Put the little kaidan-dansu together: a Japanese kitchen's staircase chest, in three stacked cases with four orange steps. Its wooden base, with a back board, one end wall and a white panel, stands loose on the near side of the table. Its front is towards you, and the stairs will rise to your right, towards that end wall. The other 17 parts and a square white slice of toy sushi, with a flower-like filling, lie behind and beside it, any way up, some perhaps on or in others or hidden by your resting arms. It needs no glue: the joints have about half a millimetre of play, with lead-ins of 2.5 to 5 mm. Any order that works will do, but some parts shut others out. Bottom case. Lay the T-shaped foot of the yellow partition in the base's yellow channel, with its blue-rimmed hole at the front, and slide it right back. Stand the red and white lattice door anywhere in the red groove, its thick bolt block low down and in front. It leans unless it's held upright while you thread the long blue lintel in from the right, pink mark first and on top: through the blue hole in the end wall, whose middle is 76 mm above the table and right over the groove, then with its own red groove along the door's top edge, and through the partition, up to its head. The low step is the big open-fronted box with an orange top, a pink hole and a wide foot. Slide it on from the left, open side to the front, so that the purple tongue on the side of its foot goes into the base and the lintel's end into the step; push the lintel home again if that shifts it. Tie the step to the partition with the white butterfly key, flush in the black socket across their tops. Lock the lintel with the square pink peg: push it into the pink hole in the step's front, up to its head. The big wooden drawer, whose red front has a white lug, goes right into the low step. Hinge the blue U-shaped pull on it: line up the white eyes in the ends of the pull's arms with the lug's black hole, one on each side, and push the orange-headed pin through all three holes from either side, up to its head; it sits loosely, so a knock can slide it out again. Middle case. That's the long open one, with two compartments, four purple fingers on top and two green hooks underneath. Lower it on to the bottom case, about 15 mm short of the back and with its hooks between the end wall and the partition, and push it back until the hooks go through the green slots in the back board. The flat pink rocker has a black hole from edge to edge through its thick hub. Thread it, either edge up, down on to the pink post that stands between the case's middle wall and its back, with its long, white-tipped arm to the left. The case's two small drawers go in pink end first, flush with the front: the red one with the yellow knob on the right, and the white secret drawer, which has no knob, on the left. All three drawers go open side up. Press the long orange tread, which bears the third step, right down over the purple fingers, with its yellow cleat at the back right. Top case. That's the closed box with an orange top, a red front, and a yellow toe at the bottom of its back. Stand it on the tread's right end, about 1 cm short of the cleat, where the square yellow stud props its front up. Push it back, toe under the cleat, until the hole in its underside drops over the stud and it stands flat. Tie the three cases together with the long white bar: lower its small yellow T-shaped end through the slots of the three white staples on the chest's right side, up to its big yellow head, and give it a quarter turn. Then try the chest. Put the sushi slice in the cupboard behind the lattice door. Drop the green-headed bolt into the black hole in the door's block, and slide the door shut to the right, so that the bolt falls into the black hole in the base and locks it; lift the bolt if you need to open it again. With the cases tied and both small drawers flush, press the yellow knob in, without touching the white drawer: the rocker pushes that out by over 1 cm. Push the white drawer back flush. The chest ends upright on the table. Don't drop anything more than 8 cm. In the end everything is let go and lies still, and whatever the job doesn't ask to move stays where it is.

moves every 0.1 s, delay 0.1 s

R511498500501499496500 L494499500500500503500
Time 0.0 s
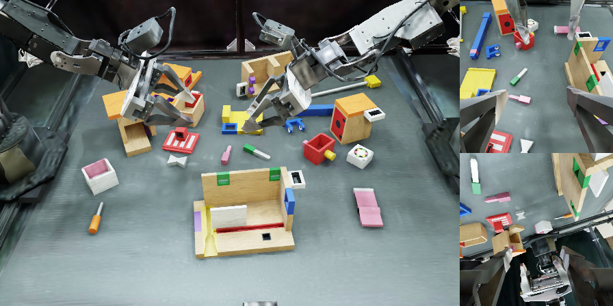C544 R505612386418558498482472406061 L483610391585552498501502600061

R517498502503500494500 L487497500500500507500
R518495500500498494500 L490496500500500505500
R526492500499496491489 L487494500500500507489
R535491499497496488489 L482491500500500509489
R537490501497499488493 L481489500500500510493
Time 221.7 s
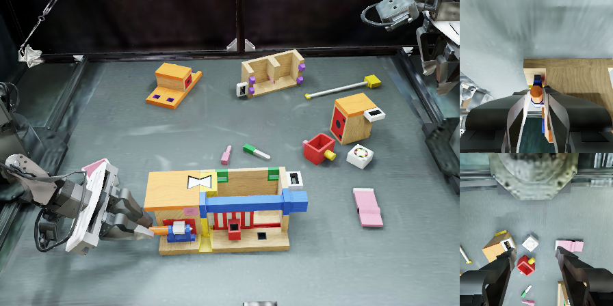C544 R583597388498600500497500400049 L467636345569572501501500400012

hold
hold
hold
L501500500500501500516
L501500500500501500516
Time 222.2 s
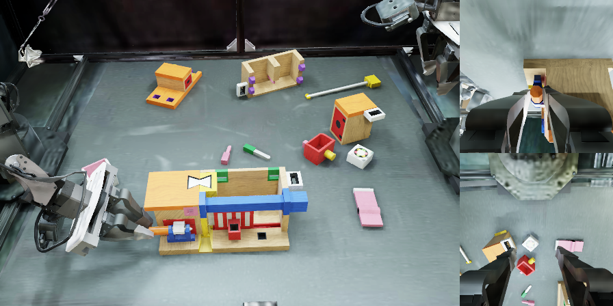C544 R583597388498600500497500400049 L467636345569572501501500400012

L500500500500500500513
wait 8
L497500501
L495500501500501500500
L487491501
L479483501
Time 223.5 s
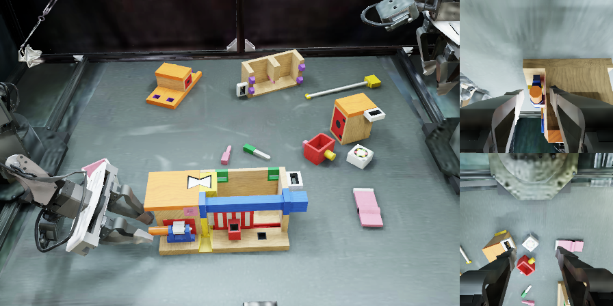C544 R583597388498600500497500400049 L466635345569572501501501400026

L479479502495497500500
L481482504491492500500
L487486507488487501500
L491489509486484501500
L493490511484483500507
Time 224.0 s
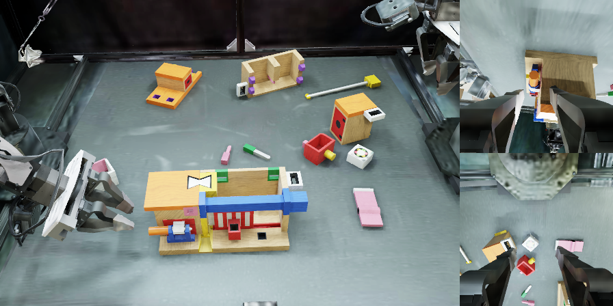C544 R583597388498600500497500400049 L460628346569572500511490401026

L493491512484482500507
L493492513485482501500
L493493514486482501500
L494493515486482501500
L496494516486481501500
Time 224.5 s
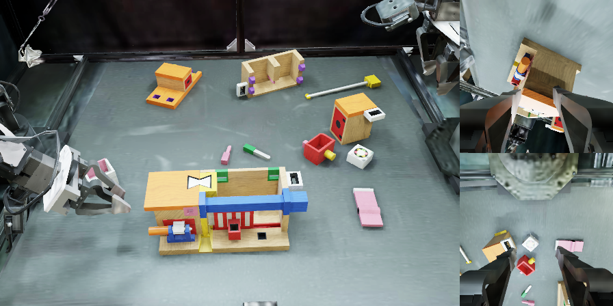C544 R583597388498600500497500400049 L458624350569573502533470411033

L497495517486480501500
L498496518486480501500
L499497518486480501500
L500497518487479501500
L500497518487479501500
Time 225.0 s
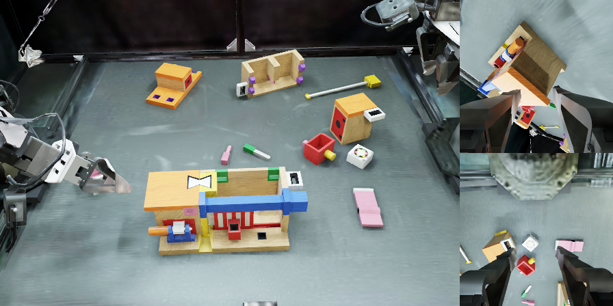C544 R583597388498600500497500400049 L457621357567574506558453434033

L501497517487479501500
L503497516487479501500
L504496515487478500500
L506495513487478500500
L506495512488478500500
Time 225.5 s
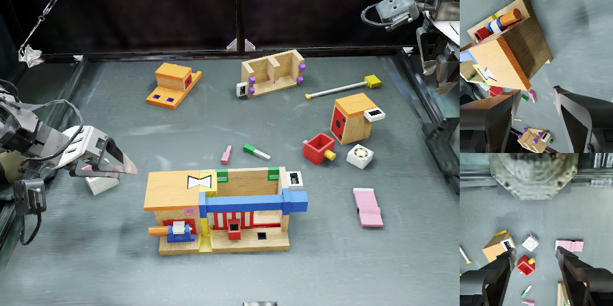C544 R583597388498600500497500400049 L457621364563577512575445463033

L507495512488478500500
L507496512488478500500
L508497512488478500500
L509498511489477499500
L509498511489477499500
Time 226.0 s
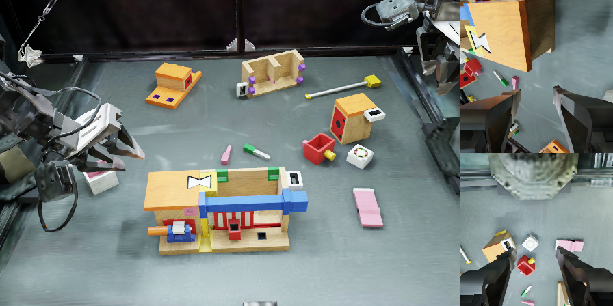C544 R583597388498600500497500400049 L459620370557580519582442498033

L509498511490478500500
L509498510490479500500
L509498508491481499500
L508499507493484499500
L507499506494486499500
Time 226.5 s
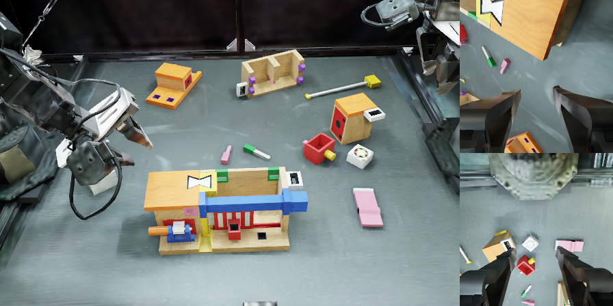C544 R583597388498600500497500400049 L461620374551583524578444528033

L507499506493485499500
L508498506493485499500
L507498504495489499500
L505498502497494499500
L503498500498497499500
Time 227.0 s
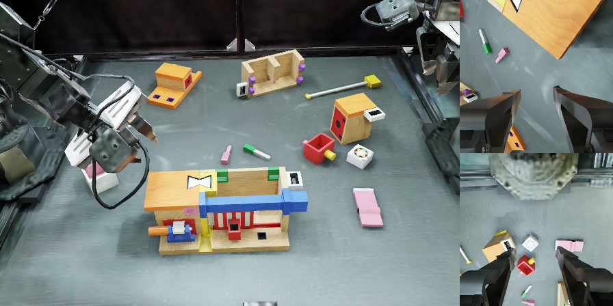C544 R583597388498600500497500400049 L463620377546585527571447546033

L503498500499498499500
L503497500
L504497499
L503498500
hold
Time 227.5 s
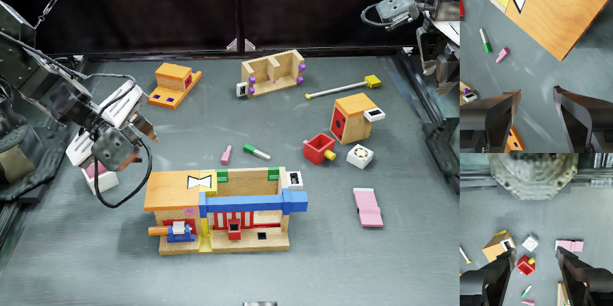C544 R583597388498600500497500400049 L463620376546585527570447548033

hold
hold
L504500503496492499500
L506501507493485499500
L508501509492480500500
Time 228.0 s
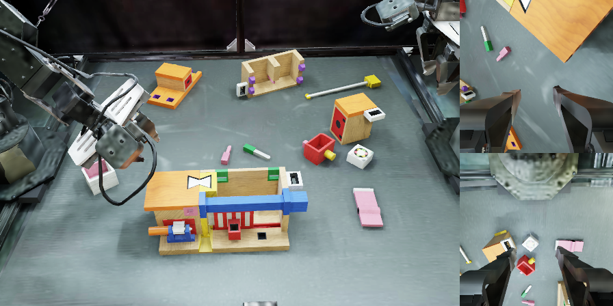C544 R583597388498600500497500400049 L464619377545585527566448553033

L508501510492479500500
L508502509492478500500
L508502509492479500500
L509502508492479500500
L509502508492479500500
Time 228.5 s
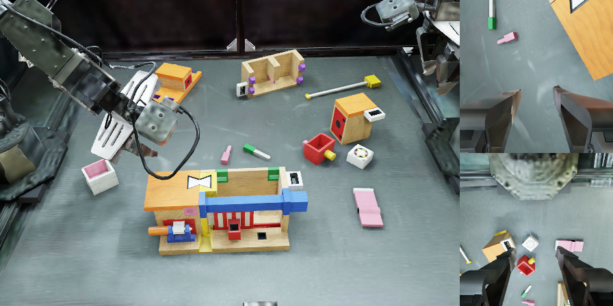C544 R583597388498600500497500400049 L468620381537588530544455578033

L509502508492479500500
L510501508492478499500
L510502508492478499500
L510502507492479499500
L510502507492479499500
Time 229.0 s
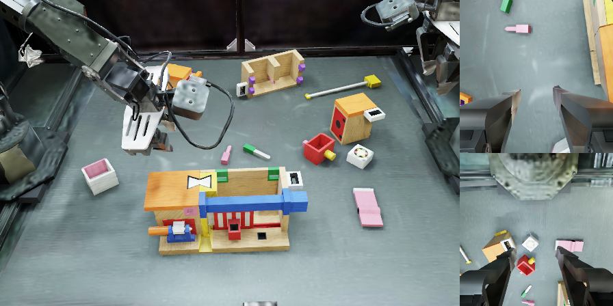C544 R583597388498600500497500400049 L473621385528591530514466593033

L510502507492479500500
L511503507492479500500
L511502507492479499500
L511502507492479499500
L511502506492479499500
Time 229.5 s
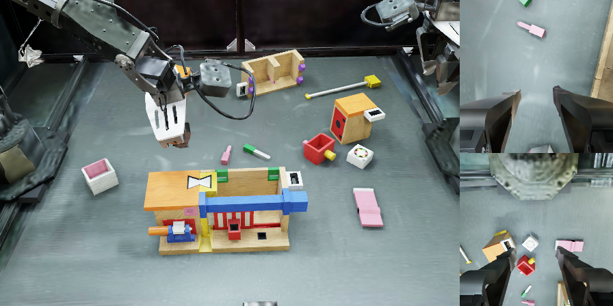C544 R583597388498600500497500400049 L477623388520594527485476596033

L512502506493479500500
L512503505493479500500
L512503505493479500500
L512503505492479499500
L512502505492479499500
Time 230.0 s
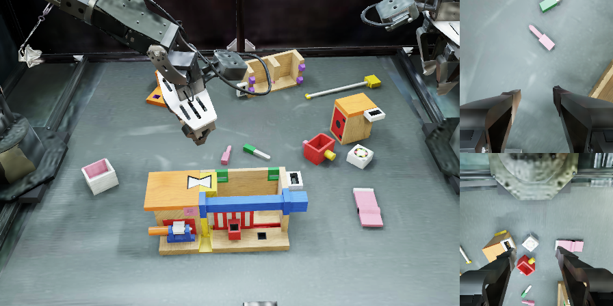C544 R583597388498600500497500400049 L483625391512597521450488586033

L513502505492479500500
L513503504493479500500
L513503503493479500500
L513503502493479500500
L512503503492479500500
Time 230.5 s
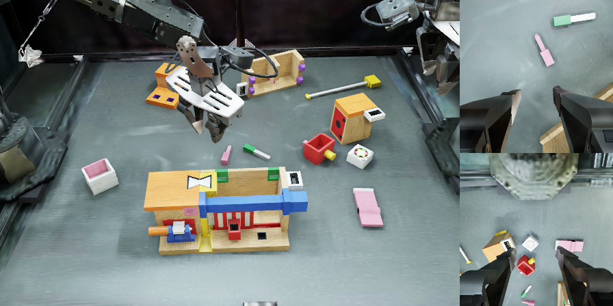C544 R583597388498600500497500400049 L488627393507599514426495568033

L513504503492479501500
L512505503492479501500
L511506501493480502500
L509507501493482502500
L506504500495487502500
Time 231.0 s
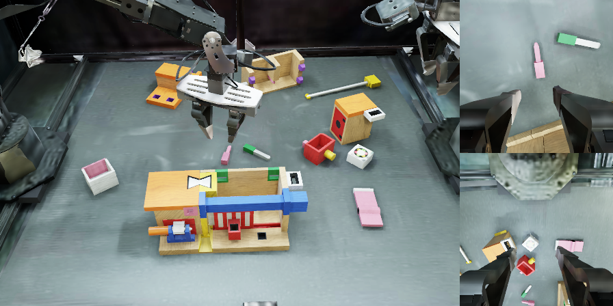C544 R583597388498600500497500400049 L494632394502600504407500536033

L503503499497493501500
L501503499
L500504498
L501504499
L499506499499499500500
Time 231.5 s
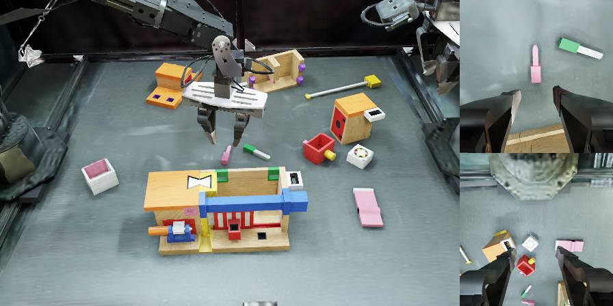C544 R583597388498600500497500400049 L495635395500600501404499528033

L498504499
L498501499
L496500499
L497499499
L496499499
L496499499
L497498499
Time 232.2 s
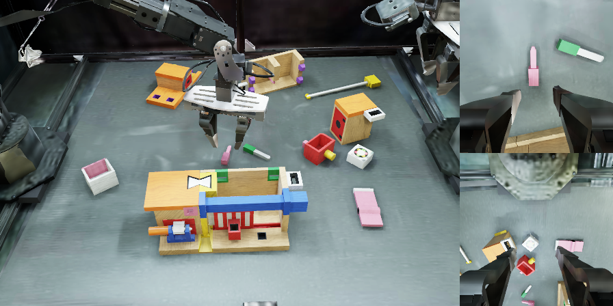C544 R583597388498600500497500400049 L496637395500600500404500526033

L498497499
L499497499
L500497499
L500496499
L501497499
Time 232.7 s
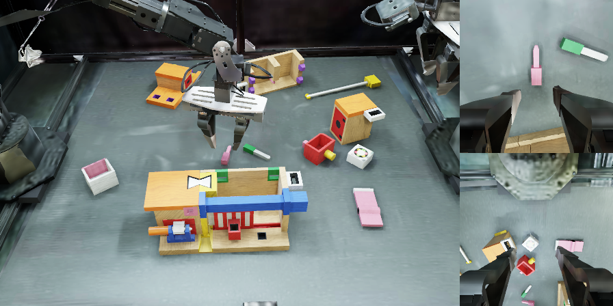C544 R583597388498600500497500400049 L495637394499600500404499526033

hold
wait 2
L500503501
L500506501500501500500
L500507501500502499500
L500509501
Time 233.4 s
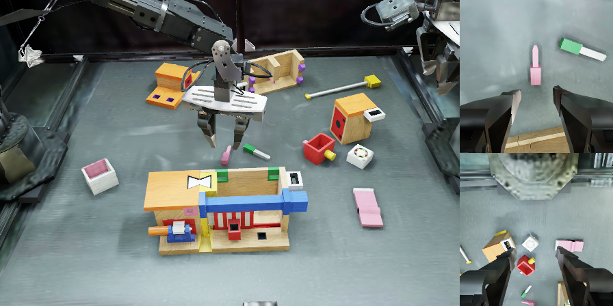C544 R583597388498600500497500400049 L495637394500600500404500527033

L499511500
L499511500
L498513501
L498514501
L498514501
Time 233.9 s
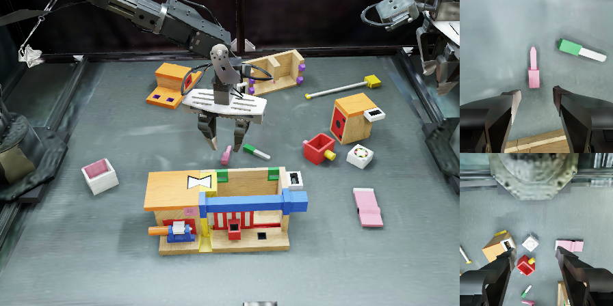C544 R583597388498600500497500400049 L496639394502600500404502528033

L498515501
L498515501
L498515502
L498515501
L498515501
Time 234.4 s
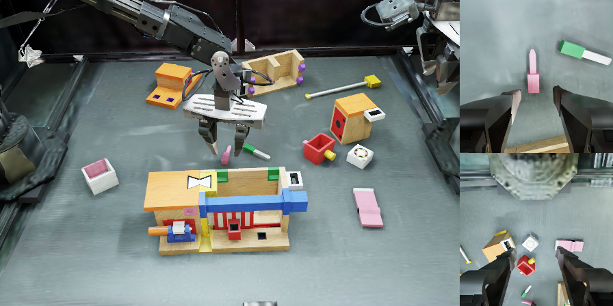C544 R583597388498600500497500400049 L496642394502600500404502528033

L498515500500499502500
L497512500
L497509500
L498507500
L498507500
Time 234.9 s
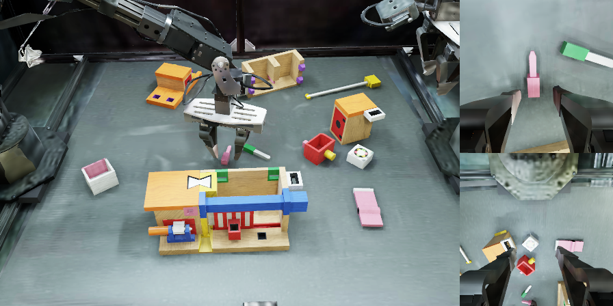C544 R583597388498600500497500400049 L496644394502600500404502528033

L498507500
L498507500
L498506500
L499504500
hold
hold
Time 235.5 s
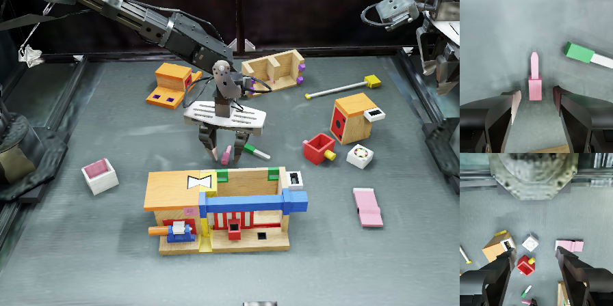C544 R583597388498600500497500400049 L495645394500600500404500527033

hold
hold
L500499501500500500467
L499500501500500500467
L500499501500500500481
L500500501500500500489
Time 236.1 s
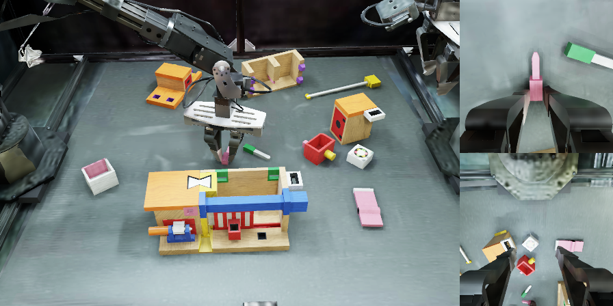C544 R583597388498600500497500400049 L495646394500600500404500527012

L500499501500500500489
L500500500500500500489
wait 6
L504495498500501499490
L507490494500502497490
L507478494500501497490
L507466494500501497490
L504450483500501497490
L501441473500501497490
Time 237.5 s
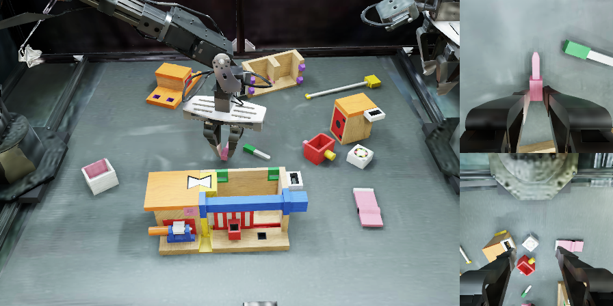C544 R583597388498600500497500400049 L495641394500600500404500527012

L496444462500501498490
L491452456500501500490
L492462456
L494468457500500499490
L497470458
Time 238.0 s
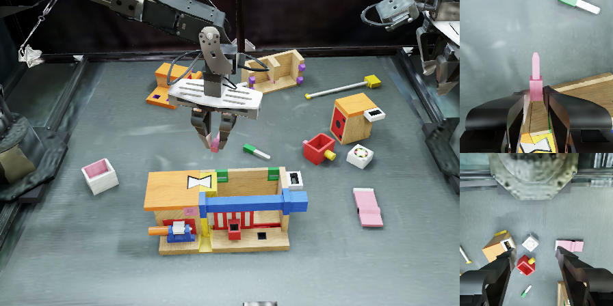C544 R583597388498600500497500400049 L491623380498600501404497526012

L499477469499500497490
L498480467499498497490
L498482463499495497490
L496482455499494497490
L497484462499497497490
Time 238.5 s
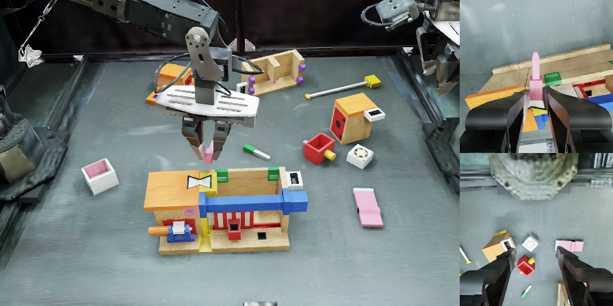C544 R583597388498600500497500400049 L489617366498600501402498520012

L496489463499497498490
L496491462499496498490
L495494456499495498490
L496496463499497498490
L495504464499497499490
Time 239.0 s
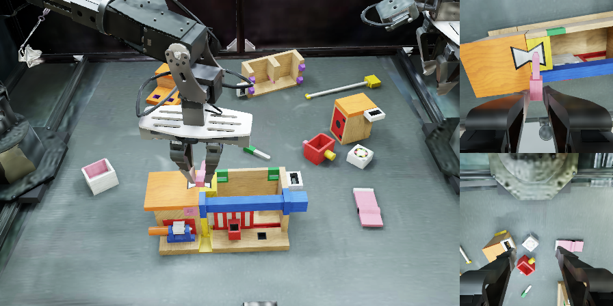C544 R583597388498600500497500400049 L486615351499600501401499513012

L496509463499495499490
L495513458499494499490
L495508464
L496512472499498499490
L497515479499497499490
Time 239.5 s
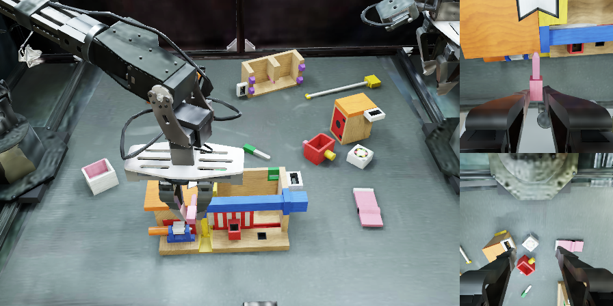C544 R583597388498600500497500400049 L484620338499600501400499506012

L497517481500496499490
L495516483
L494514486500498500490
L496510489
L497506496
